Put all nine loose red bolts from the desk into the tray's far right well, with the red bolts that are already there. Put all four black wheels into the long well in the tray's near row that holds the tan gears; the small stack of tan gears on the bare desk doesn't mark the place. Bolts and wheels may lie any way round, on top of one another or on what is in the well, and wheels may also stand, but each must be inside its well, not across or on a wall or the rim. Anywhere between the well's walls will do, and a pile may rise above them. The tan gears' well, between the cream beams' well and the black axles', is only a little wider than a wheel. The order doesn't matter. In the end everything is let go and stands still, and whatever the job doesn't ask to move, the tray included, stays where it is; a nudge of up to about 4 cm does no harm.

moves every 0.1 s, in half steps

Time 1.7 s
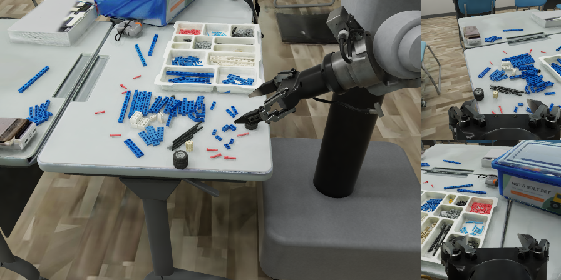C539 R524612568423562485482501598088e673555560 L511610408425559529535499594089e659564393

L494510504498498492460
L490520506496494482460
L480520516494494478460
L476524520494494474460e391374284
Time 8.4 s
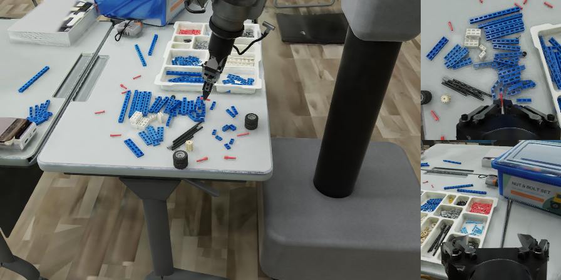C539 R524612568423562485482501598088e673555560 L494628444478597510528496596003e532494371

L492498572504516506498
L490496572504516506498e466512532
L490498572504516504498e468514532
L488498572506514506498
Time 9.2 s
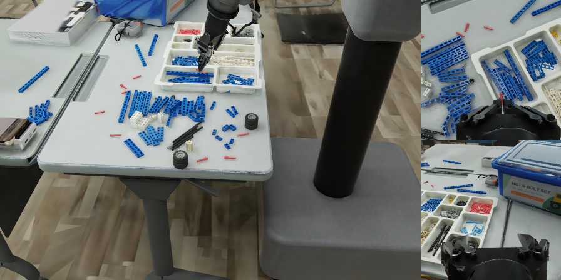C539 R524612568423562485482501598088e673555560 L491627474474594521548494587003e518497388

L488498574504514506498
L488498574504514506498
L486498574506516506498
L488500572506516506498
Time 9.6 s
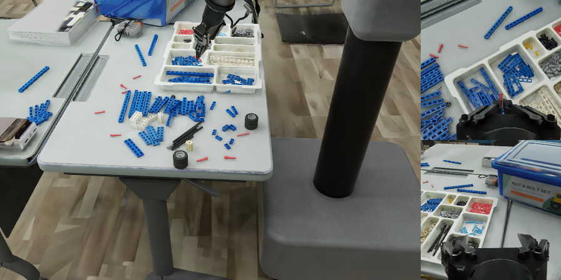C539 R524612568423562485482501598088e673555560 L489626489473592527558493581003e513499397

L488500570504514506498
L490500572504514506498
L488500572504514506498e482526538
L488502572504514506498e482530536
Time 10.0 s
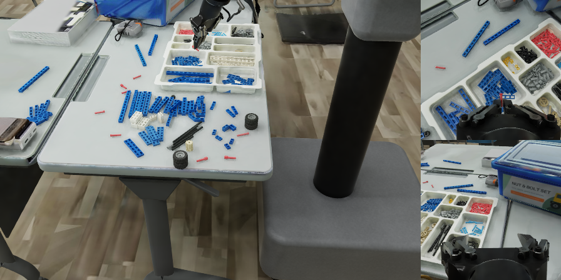C539 R524612568423562485482501598088e673555560 L487626501472591532566494575003e510502405

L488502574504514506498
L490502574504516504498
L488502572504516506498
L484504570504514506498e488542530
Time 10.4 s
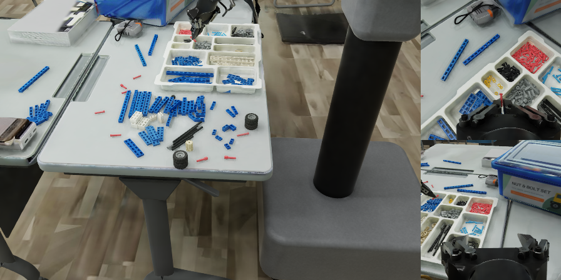C539 R524612568423562485482501598088e673555560 L485627518473588538575495566003e507506415

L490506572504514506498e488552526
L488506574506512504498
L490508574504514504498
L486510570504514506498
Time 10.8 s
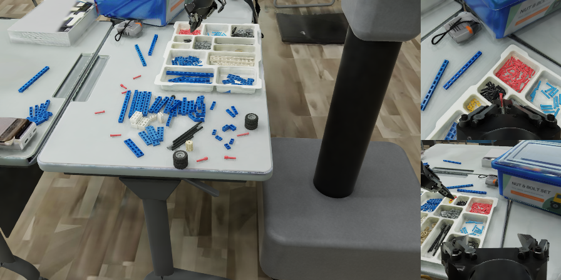C539 R524612568423562485482501598088e673555560 L484628533474586543582496557003e505514422

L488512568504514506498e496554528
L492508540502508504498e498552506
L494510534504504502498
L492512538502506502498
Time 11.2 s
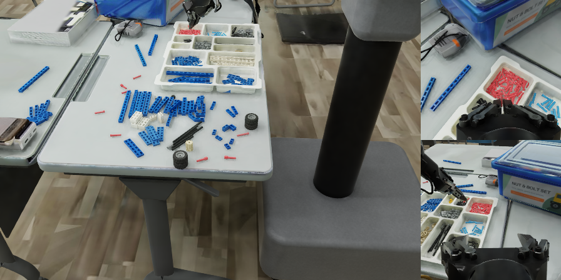C539 R524612568423562485482501598088e673555560 L482630542475585547586497551003e504521426

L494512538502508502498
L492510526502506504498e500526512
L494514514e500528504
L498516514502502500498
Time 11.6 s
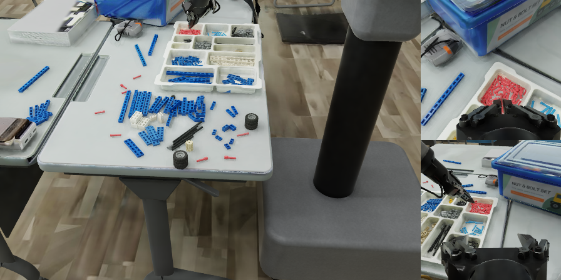C539 R524612568423562485482501598088e673555560 L482632547475584549588498548003e504525430

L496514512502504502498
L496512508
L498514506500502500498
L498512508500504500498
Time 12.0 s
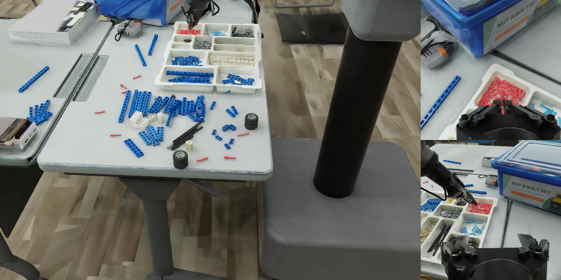C539 R524612568423562485482501598088e673555560 L481634550476583550589498546003e504527432

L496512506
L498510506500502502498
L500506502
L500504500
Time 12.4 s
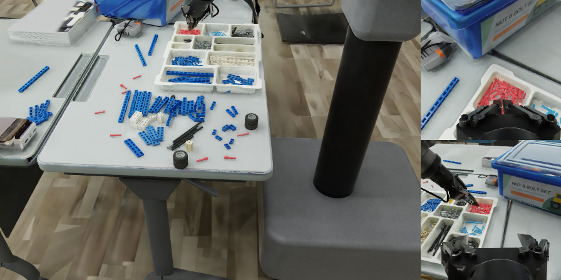C539 R524612568423562485482501598088e673555560 L481636551476583550589499545003e504527433

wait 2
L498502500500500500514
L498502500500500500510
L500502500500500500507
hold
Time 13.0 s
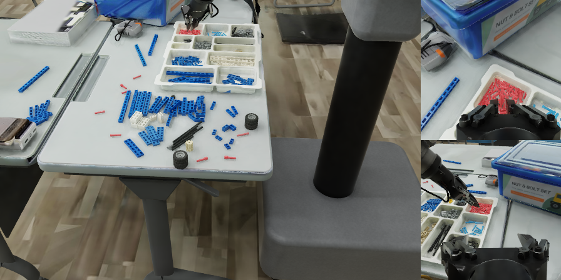C539 R524612568423562485482501598088e673555560 L481636551476583550589499545012e504527433

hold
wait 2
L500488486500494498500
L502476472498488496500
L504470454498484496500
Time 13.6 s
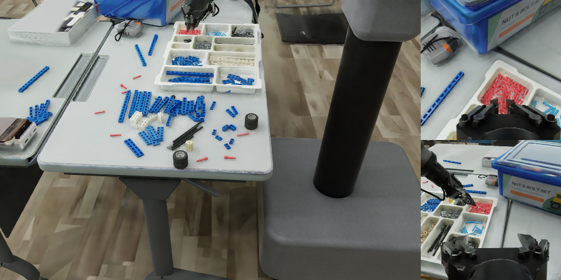C539 R524612568423562485482501598088e673555560 L481634546474584548586498550012e504526429

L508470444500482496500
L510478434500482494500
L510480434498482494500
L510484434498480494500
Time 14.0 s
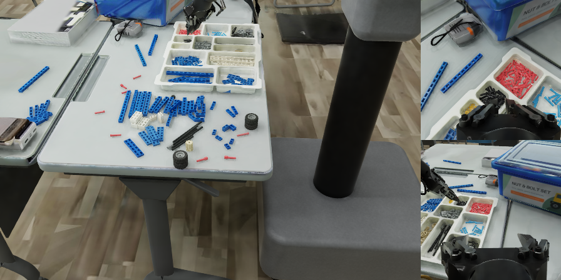C539 R524612568423562485482501598088e673555560 L482631533471586542578496562012e505524419

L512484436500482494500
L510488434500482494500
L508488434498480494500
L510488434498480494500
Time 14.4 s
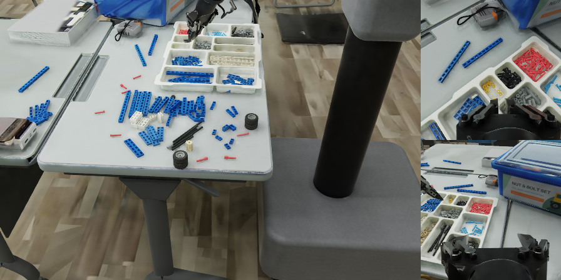C539 R524612568423562485482501598088e673555560 L484629518469588537568493573012e507523408

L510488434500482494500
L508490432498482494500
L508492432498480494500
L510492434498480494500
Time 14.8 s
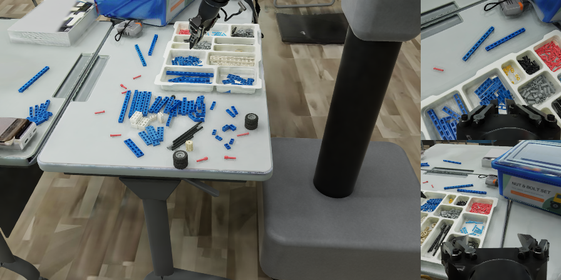C539 R524612568423562485482501598088e673555560 L485628504468590531556492582012e510521398

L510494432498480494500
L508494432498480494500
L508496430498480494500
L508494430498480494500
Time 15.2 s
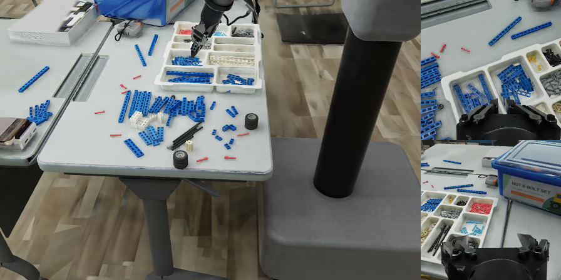C539 R524612568423562485482501598088e673555560 L486627492468591526544491589012e513520390

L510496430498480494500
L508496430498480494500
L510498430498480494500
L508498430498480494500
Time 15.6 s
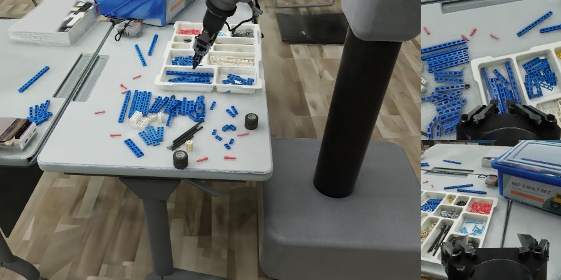C539 R524612568423562485482501598088e673555560 L488627476469593519528490595012e520519379

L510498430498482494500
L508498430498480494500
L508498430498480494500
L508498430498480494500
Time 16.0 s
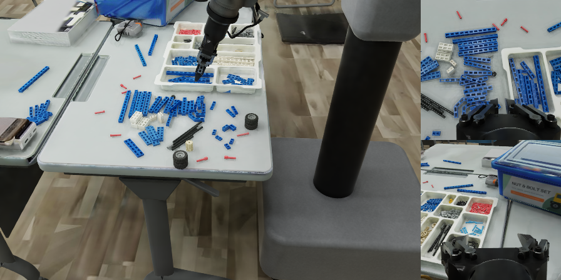C539 R524612568423562485482501598088e673555560 L489628461471595513514491599012e527518370

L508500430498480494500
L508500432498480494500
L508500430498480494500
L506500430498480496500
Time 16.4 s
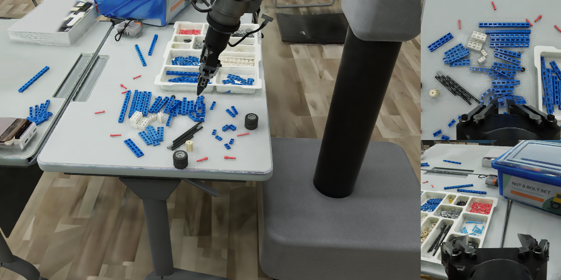C539 R524612568423562485482501598088e673555560 L490628447473596507499492600012e535517362

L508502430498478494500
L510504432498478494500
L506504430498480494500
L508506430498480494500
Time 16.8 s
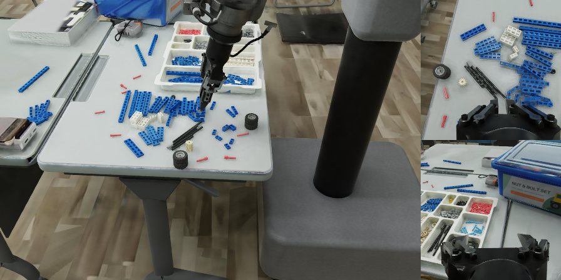C539 R524612568423562485482501598088e673555560 L492629433477597502484494599012e543517356

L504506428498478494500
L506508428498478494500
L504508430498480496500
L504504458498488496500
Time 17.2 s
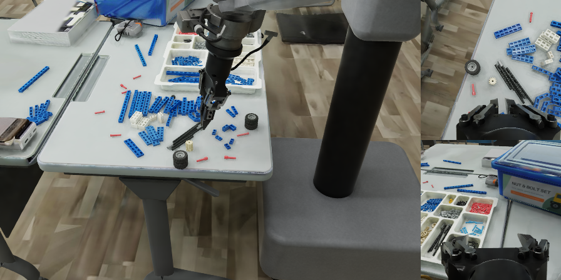C539 R524612568423562485482501598088e673555560 L494631420481598498470496595012e551517351

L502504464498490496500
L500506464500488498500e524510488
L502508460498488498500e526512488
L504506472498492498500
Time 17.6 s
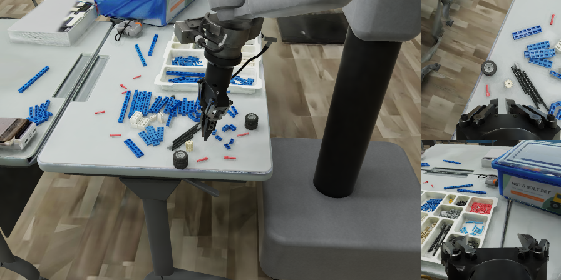C539 R524612568423562485482501598088e673555560 L494633413483598496464498593012e555518350

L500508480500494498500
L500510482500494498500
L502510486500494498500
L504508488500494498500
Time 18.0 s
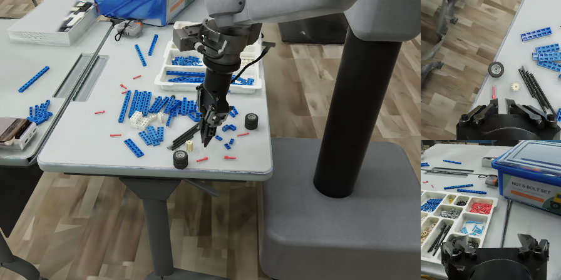C539 R524612568423562485482501598088e673555560 L494634410484599495461498592012e556519349

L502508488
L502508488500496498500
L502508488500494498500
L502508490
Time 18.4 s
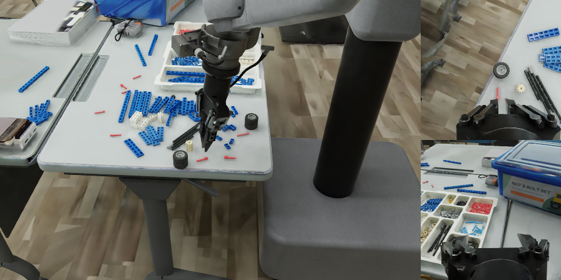C539 R524612568423562485482501598088e673555560 L494636408485599494457499590012e556519349

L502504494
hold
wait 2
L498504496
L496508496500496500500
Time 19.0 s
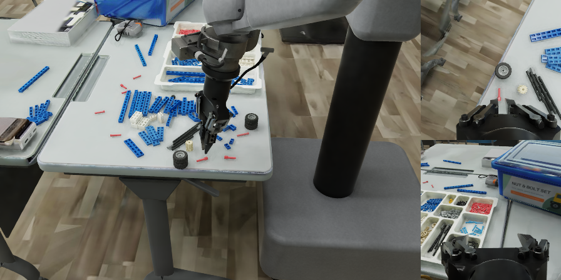C539 R524612568423562485482501598088e673555560 L494637407485599494456499590012e556519349

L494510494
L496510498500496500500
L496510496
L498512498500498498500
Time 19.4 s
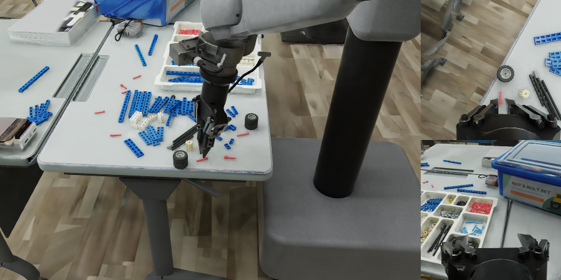C539 R524612568423562485482501598088e673555560 L493638406485599494454499589012e555520349

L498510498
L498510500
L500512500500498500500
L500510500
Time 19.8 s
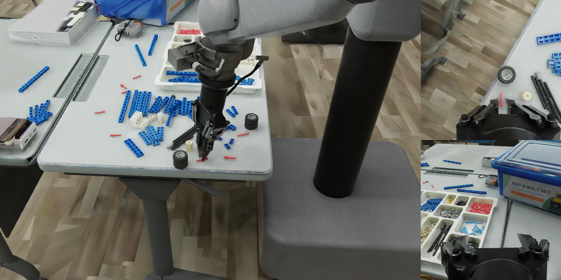C539 R524612568423562485482501598088e673555560 L493641406486599493453499588012e554520350

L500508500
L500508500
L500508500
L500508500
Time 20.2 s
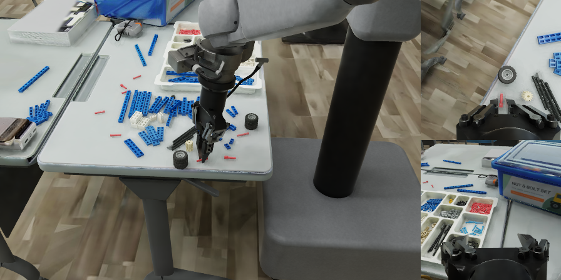C539 R524612568423562485482501598088e673555560 L493642406486599493453499588012e554521350

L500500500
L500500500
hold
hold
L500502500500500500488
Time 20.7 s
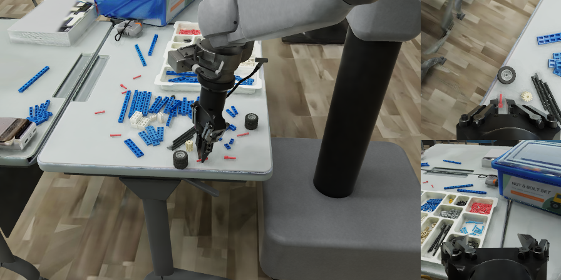C539 R524612568423562485482501598088e673555560 L493642406486599493453499588009e553521350

L500504500500500500488
L500504500500500500494
hold
L502492500
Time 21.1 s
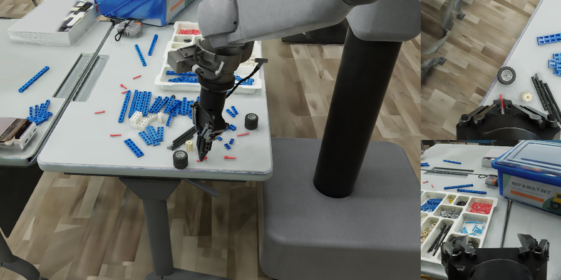C539 R524612568423562485482501598088e673555560 L492642406486599494453499588003e553521350

L502482500
L500460504
L496444508
L492448518
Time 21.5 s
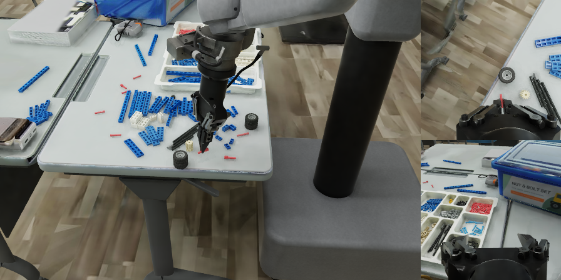C539 R524612568423562485482501598088e673555560 L493635406486599493452500588003e556519349

L494458524
L496476518
L496488510
L500496504
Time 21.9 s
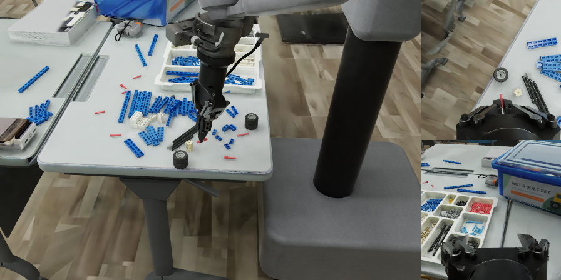C539 R524612568423562485482501598088e673555560 L492631408486599493453499588003e556518349

L498496504
L498496504
L498496504
L498496504
L498496504
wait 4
L498500520500506502498
L496498540502512504498
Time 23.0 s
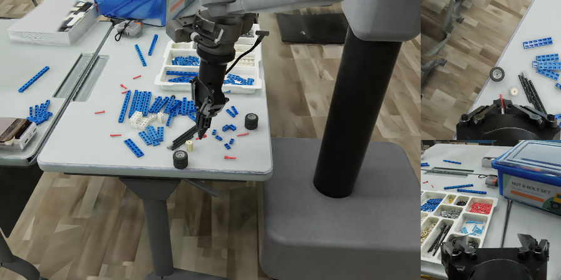C539 R524612568423562485482501598088e673555560 L492630411485599494455498589003e554518350

L496496560502520504498
L496498566502522506498
L494498574502522506498
L496498572502522506498
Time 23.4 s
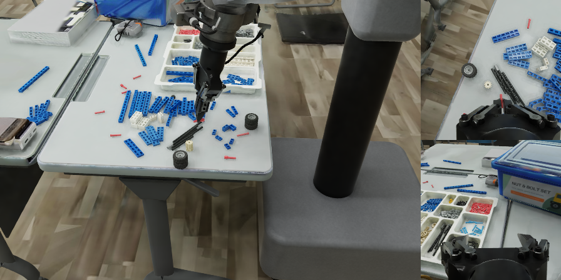C539 R524612568423562485482501598088e673555560 L490629425480598498469496595003e547518354

L494498572502524506498e464514522
L496500570502522506498e464514522
L498500574502522506498
L496498574502522506498
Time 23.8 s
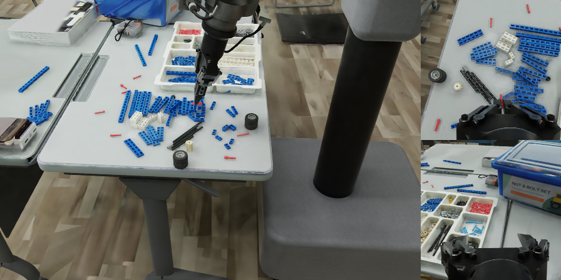C539 R524612568423562485482501598088e673555560 L489628438475597502483494598003e540520358

L496498572502522504498
L494498572502522506498
L492500570502524506498
L494502570502522506498
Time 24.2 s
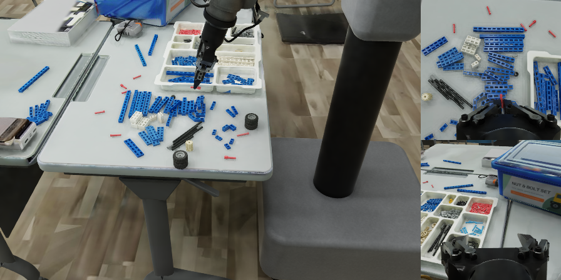C539 R524612568423562485482501598088e673555560 L488627453472596508500492600003e531520365

L492500568502522506498
L494500570502522506498
L490500570502522506498
L492502570502522506498
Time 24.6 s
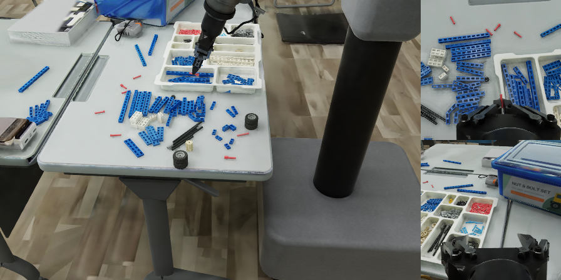C539 R524612568423562485482501598088e673555560 L487627468469594514517490598003e524521374

L490502568502520506498e464492548
L494502570502522506498e466490550
L490500566500522506498
L490502566502522506498
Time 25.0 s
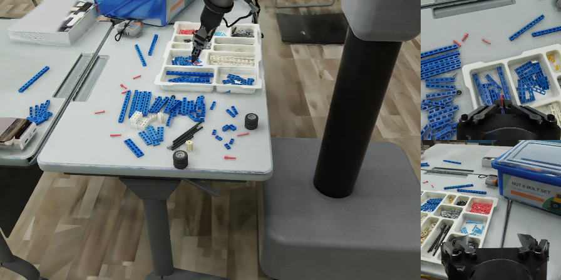C539 R524612568423562485482501598088e673555560 L486627483468593521532490594003e517520383

L488502568502522508498
L490504568502520506498
L492504570502520506498
L490504568502520506498
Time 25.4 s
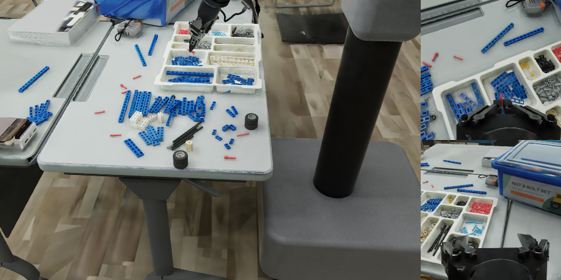C539 R524612568423562485482501598088e673555560 L484626497467590528547490588003e512521393

L492504570502522506498e478494554
L488504568500522506498e480492556
L486506564500522508498
L486506566502520508498
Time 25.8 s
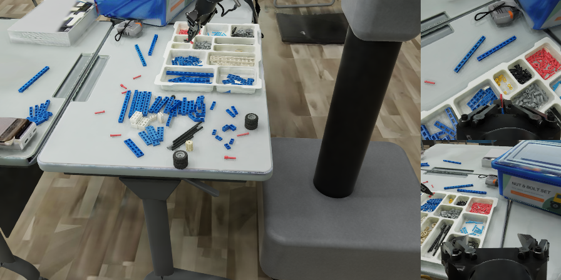C539 R524612568423562485482501598088e673555560 L482626514468588536563492577003e508520405

L492510566500520506498
L492510566500520506498
L488512566500520506498
L488514564500520506498
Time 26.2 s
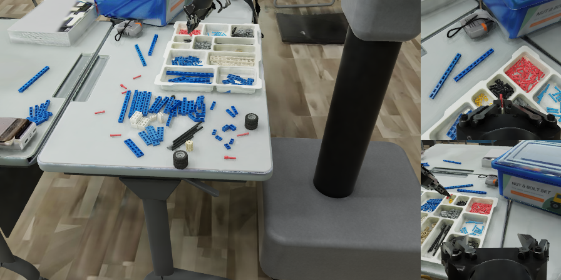C539 R524612568423562485482501598088e673555560 L482627527470586541573494568003e505522414

L488516566502520506498
L490518562502520506498
L492516534500512504498
L492516526498510502498
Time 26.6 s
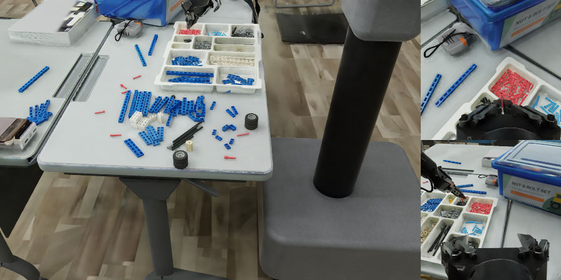C539 R524612568423562485482501598088e673555560 L480629540472584546583496556003e504523424

L492518530498512502498
L492516534500510504498
L494516522500506502498
L496518514500506502498
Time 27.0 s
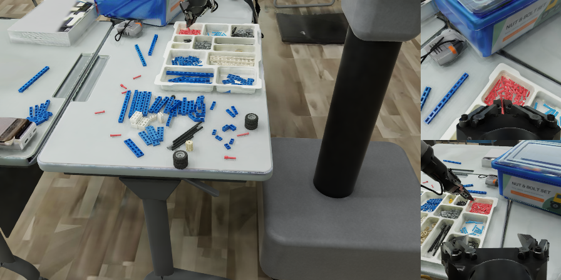C539 R524612568423562485482501598088e673555560 L480631547474584549586498550003e504525429

L496520508500506502498
L496520506500504502498
L496516504500504502498
L498516506
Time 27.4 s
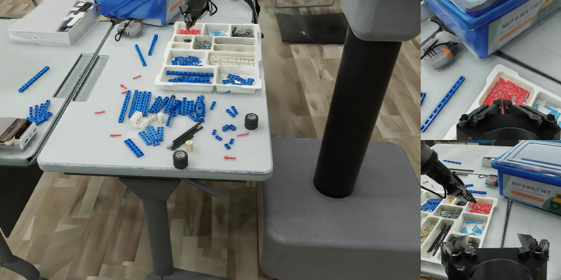C539 R524612568423562485482501598088e673555560 L479634549475583550588499547003e504526431

L496516504498504500498
L498514506
L496512502500502502498e502516500
L500510500e500516496
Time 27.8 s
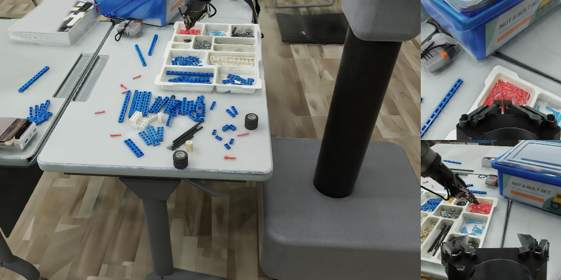C539 R524612568423562485482501598088e673555560 L479636550475583550589500545003e504528432

L500508496
L498504496
L498504496
L498504496
L498504496
L498504496
L498502496
hold
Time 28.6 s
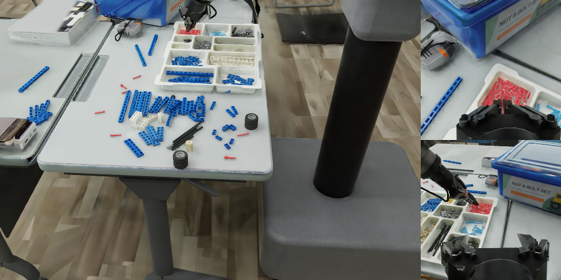C539 R524612568423562485482501598088e673555560 L479636550475583550589499545003e504529432

hold
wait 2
L500500500500500500514
L500500500500500500510
L500500500500500500507
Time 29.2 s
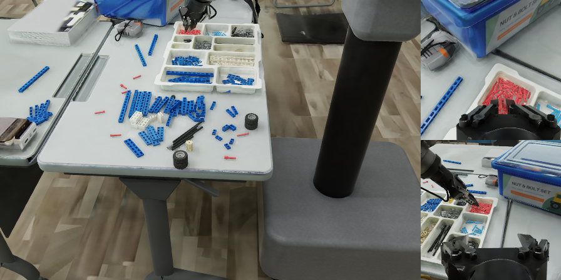C539 R524612568423562485482501598088e673555560 L479636550475583550589499545012e504528432

hold
hold
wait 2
L502486490498498498500
L504470480498494496500
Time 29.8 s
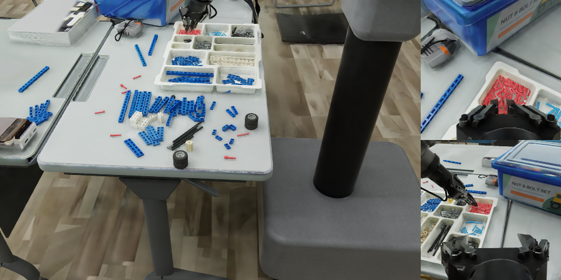C539 R524612568423562485482501598088e673555560 L480636548476583549589499546012e504528431

L506462462498490496500
L514466446498488496500
L518476438496488496500
L520480438496488496500
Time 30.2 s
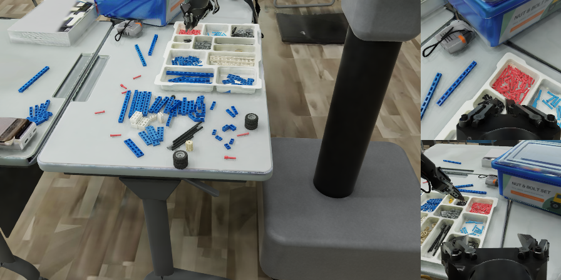C539 R524612568423562485482501598088e673555560 L481630536473586544584498555012e505523421

L520484436498490494500
L520486436498490494500
L518488434498488496500
L520490436498488496500
